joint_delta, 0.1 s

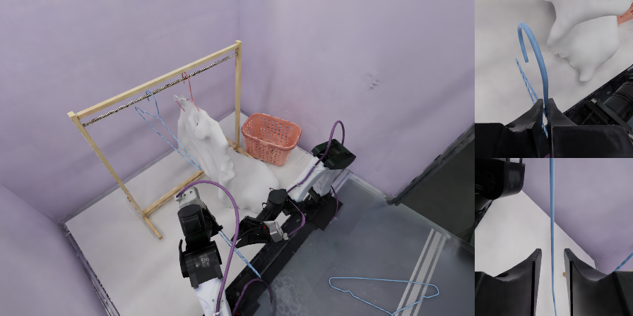R joints 73 90 32 60 -21 -51, 89 131 195, -8 100 4, 62 2 78, 26. L joints -26 48 67 -54 15 -18, 184 158 289, 60 -57 -56, -42 -82 38, 6. Camera -105 333 990, 44 -46 -77, -72 -70 0

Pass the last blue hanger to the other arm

R487444445489477497501 L500500501500500500494
